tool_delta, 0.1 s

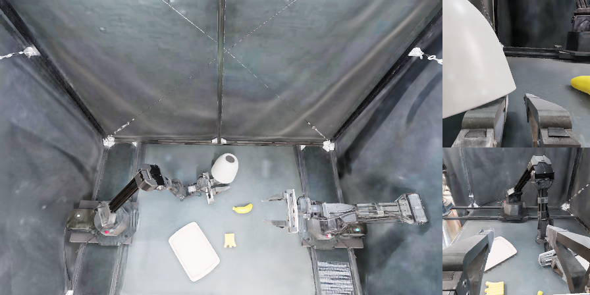R 174 940 214, -100 -1 2, 2 -2 100, 63. L 47 1223 405, 98 3 20, 20 -1 -98, 19. Camera 1250, 1 89 45, 100 -2 0

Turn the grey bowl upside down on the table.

R500500500 L496497487501486501501
